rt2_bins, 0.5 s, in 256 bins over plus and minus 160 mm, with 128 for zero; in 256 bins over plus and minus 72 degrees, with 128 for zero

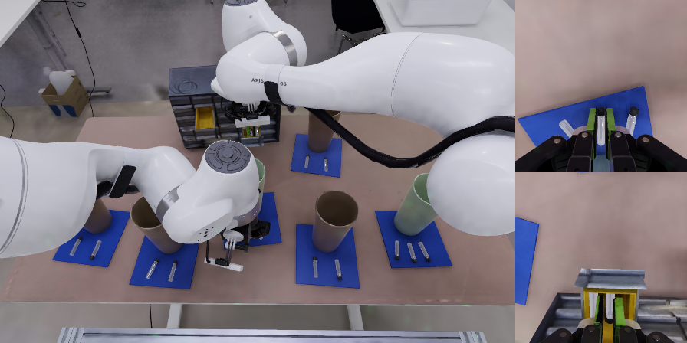R 585 34 119, 1 0 -100, -10 100 -1, 12. L 320 53 18, 7 -1 -100, 17 99 1, 8. Camera -2 1 717, 60 2 -80, 0 -100 -2

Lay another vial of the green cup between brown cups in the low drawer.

0 124 123 162 128 128 128 216 126 144 170 127 128 129 255
